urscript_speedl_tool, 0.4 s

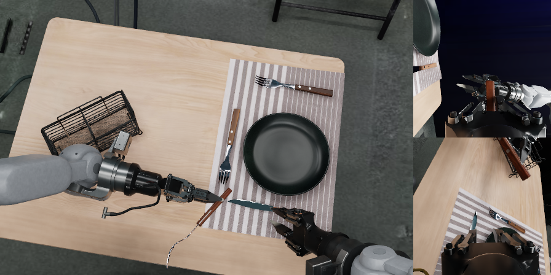R 145 1160 222, -51 71 49, -6 -60 80, 29. L 23 1089 242, 97 1 -23, 0 -100 -3, 15. Camera 1285, 0 95 33, 100 0 0

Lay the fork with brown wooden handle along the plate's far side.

speedl(in_tool([0.060, 0.006, -0.025, -0.47, 0.33, -0.45]), a=5) # right
rq_move(169) # right
speedl(in_tool([0.000, 0.000, 0.000, 0.00, 0.00, 0.00]), a=5) # left
rq_move(255) # left
